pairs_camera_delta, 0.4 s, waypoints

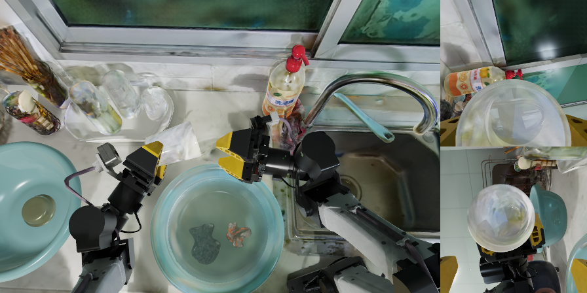R 6 15 584, -98 -16 10, 3 40 91, 93. L -123 10 575, 54 -82 21, 5 -22 -98, 66. Camera 768, 0 -36 -93

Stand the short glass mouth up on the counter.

R: position x=-70 y=-23 z=-5 rotation rx=+1.4 ry=+0.1 rz=+1.8 grip=+1 | L: position x=+0 y=+0 z=+0 grip=-6
